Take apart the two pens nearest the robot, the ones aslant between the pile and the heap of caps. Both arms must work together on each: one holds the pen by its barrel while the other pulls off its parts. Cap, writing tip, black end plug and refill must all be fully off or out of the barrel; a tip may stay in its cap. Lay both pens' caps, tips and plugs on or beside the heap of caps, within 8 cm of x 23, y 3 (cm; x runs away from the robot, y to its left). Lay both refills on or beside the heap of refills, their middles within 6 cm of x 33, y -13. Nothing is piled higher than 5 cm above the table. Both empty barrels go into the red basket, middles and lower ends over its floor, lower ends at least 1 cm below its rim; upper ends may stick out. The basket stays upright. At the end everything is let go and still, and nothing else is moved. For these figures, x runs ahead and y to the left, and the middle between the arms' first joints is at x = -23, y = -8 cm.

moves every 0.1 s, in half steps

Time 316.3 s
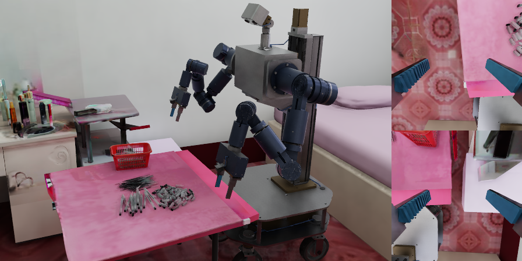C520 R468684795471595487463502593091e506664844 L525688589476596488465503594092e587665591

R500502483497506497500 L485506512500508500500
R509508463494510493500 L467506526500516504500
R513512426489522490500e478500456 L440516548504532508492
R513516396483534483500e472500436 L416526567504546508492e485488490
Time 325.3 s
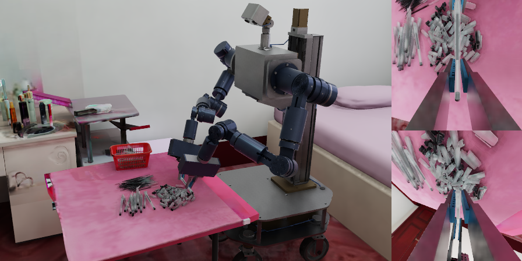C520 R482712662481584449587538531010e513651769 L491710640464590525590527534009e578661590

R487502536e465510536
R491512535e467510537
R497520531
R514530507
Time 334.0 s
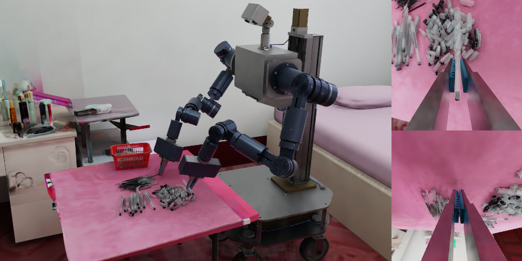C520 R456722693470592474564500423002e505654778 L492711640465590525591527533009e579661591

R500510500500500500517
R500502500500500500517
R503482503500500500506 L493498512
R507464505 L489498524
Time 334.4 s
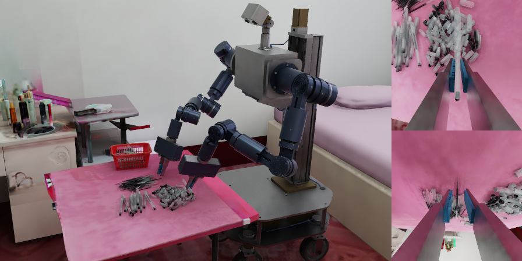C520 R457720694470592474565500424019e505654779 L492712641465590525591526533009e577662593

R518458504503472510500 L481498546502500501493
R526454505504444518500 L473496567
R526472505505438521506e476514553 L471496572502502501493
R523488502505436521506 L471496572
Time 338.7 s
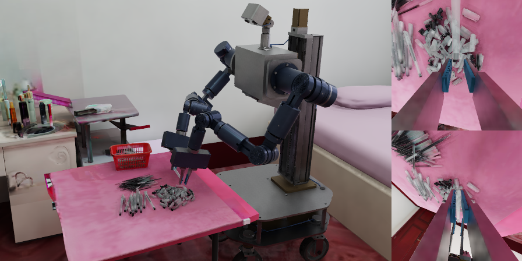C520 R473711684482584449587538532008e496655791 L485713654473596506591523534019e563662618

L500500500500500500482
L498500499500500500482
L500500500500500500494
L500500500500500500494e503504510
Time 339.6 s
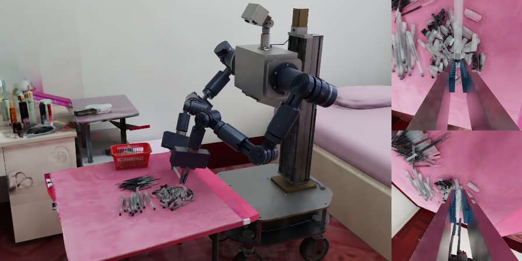C520 R473711683482584449587538531008e496655791 L484712653472596506591524533008e563662618

L503500491
L506500483
L508500477
L500512483
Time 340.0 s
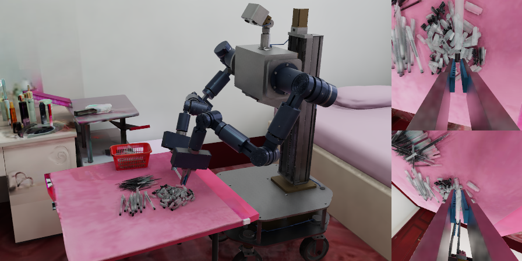C520 R473711683482584449587538531008e496655791 L485712650472596506591524534008e564663616

L492522493
R489490513501510498493 L483530505
R477480528500522496493 L475536516
R456464550495542490493 L479530516
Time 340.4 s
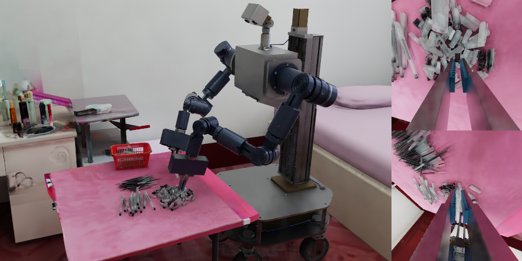C520 R469708688477584451591535519008e495655793 L482720651473596506591523534008e564663617

R440450570495556485493 L485520512
R436454574497560484493 L492508505500500500514
R436458574497562484493 L497500501500500500512
R439466573495562485493 L499484502
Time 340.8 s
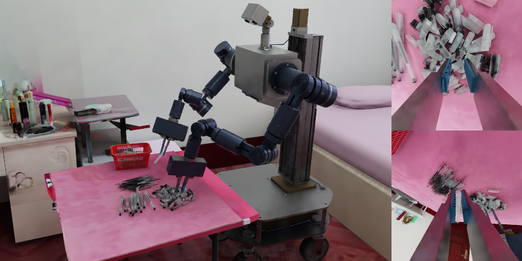C520 R456699704468587462594523473008e495656797 L481721652473596506591523534021e563662618

R440474570495562485493e510508497 L499468502
R443482566497562486493e509506488 L473464488504498501500
R446488565495562485493 L446464474509496503500
R447494563495562483493 L429482467511494504508
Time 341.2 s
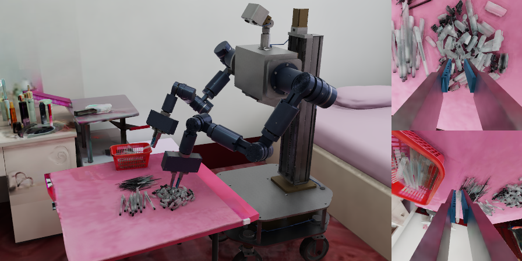C520 R444695720463590476571511431008e495656796 L473715648472595510590523537023e558657617

R447498563495562483493 L422504463512494502508
R449498562495560485493 L422506463512494502507
R450500560495560485493 L421504465513492505505
R462500544498544489493 L441502474509494503500
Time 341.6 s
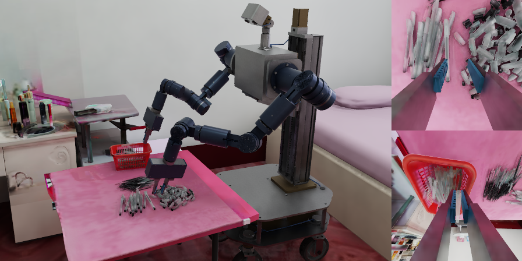C520 R433695733465593489534502406008e493654794 L457717640469594516588521543032e550648616

R475498527498528493493 L461500484506498502500
R489498513499514497493 L481500493
L494498500
hold
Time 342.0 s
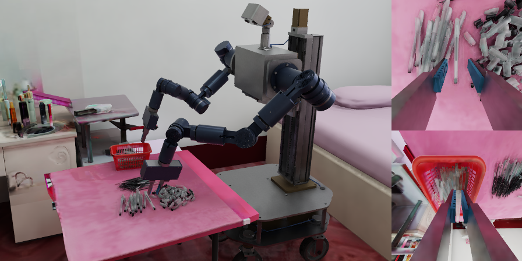C520 R430695736467594492525500403008e491652793 L454717638468593518587521544032e547644616

hold
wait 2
R497514501500498500493
R494526504500496500493
R491546507500492500493
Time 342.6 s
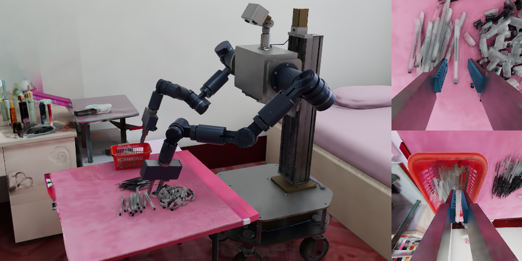C520 R429698736466594490527500404008e492653795 L453717638468593518587521544032e547644616

R490566509500490500493
R493562508500494500493
R496550505
R497532501
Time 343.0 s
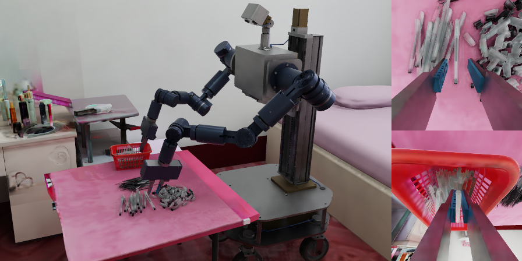C520 R428709737467594489531499405008e494657798 L453717638468593518587521544032e547644616

R500520500
R500510500500498500514
R500502500500498500513
R500478500
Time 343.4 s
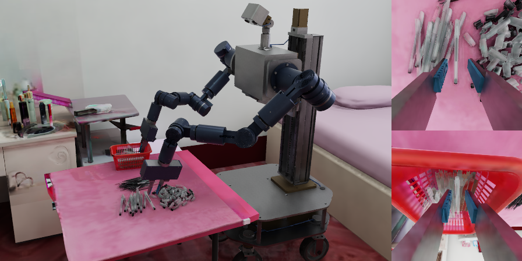C520 R428712737467594489531500405022e494657798 L453717638468593518587521544032e547644616

R502460501
R506428496499494502500
R510400489500488504500
R530430464503466510500
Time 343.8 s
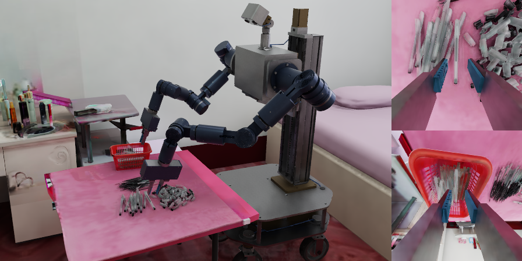C520 R429698737466593488536501407022e491654797 L453717638468593518587521544032e547644616

R551468444503444514500
R559492439503440514500e525522503
R558504441505440517500e526524503
R560510441505440517504
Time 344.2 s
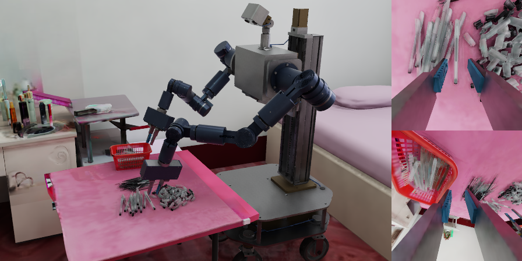C520 R442693722463589473576512437023e495657798 L453717638468593518587521544032e547644616

R558508441503440514500
R558506441505440515500
R559506439505438517500
R559506439503438516500 L498508499500500500495
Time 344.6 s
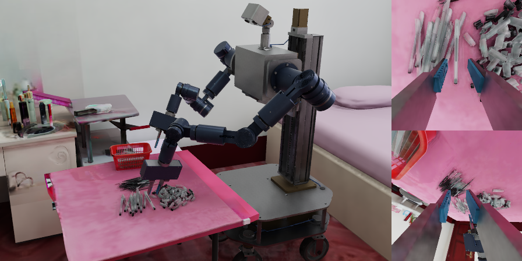C520 R453694709468586461594524474025e496658799 L453717638468593518587521544032e547644616

R560506441503440516500 L494516500501500503495
R558506441505442517500 L491526501500502504486
R558506441505442515500e499492478 L489534502500504504487
R541504458503456510505e502494482 L491524501501502503494
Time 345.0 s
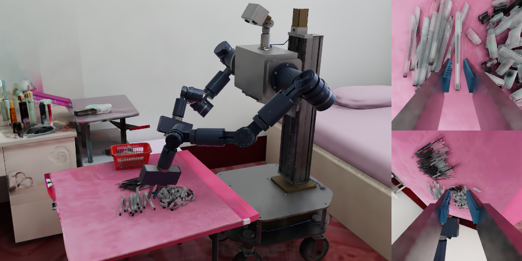C520 R467696697478585452591535520025e496657797 L451722638466592519587523542019e547643617

R528502472502472507505 L496510500
R514500486500488504500 L498504499
R503500497
hold
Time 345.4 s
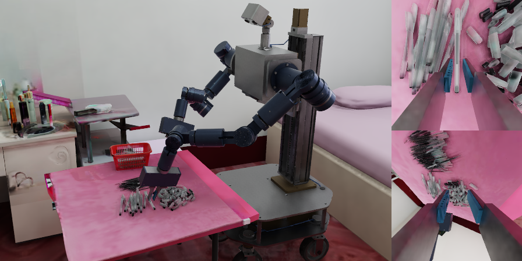C520 R470696693481584450587538531030e495656796 L451724638466592519587523543016e546643618

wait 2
L498506499
L494512498
L494510500
L496508500
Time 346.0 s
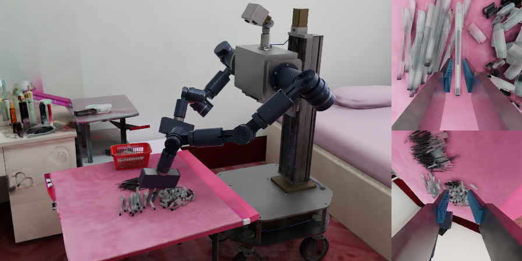C520 R470696693481584450587538531030e495656796 L450726638466592519587523543016e545641619

L497506501
L499504502
L500504500
L498504499
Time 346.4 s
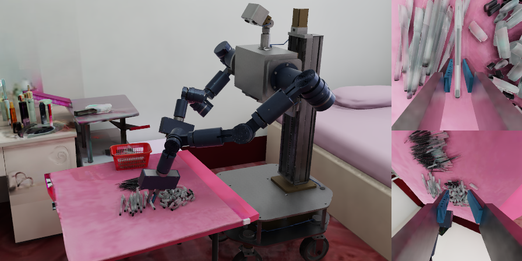C520 R470696693481584450587538531030e495656796 L450727638466592519587523543016e545641619

hold
hold
hold
hold
